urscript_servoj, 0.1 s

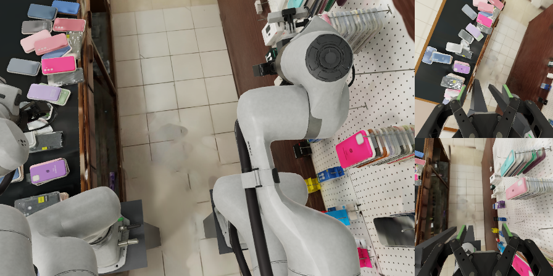R joints -5 -70 -3 -150 -10 111 -8, 300 -331 785, 50 -18 -85, 1 -98 21, 91. L joints 16 -52 12 -171 1 139 1, 324 382 553, 35 0 -94, 41 -90 15, 90. Camera -83 -30 1423, 31 -12 -94, -15 -99 8
servoj([-0.0919, -1.2243, -0.0545, -2.6168, -0.1787, 1.9363, -0.1358]) # right
rq_move(0) # right
servoj([0.2863, -0.9070, 0.2111, -2.9837, 0.0247, 2.4231, 0.0160]) # left
rq_move(1) # left

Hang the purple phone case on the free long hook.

servoj([-0.1196, -1.2703, -0.0224, -2.4765, -0.2710, 1.7697, -0.2279]) # right
servoj([0.3642, -0.5705, 0.2193, -2.9656, -0.0215, 2.6234, -0.1639]) # left
